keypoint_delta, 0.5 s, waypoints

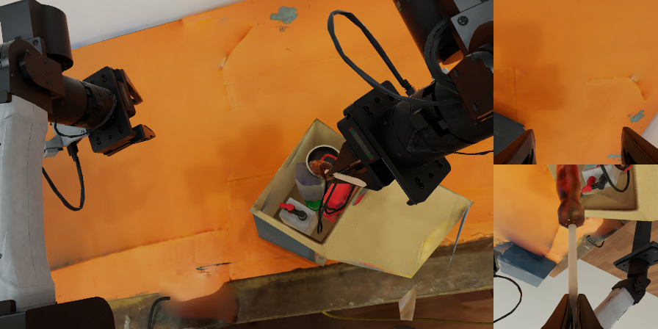R 19 407 127, -61 79 -6, 51 34 -79, 6. L -271 502 260, 16 95 27, -31 -21 93, 59. Camera 713, -19 93 32, 98 20 0

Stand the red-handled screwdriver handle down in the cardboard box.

R493488489489488505480486514 L500500500499498504501501496
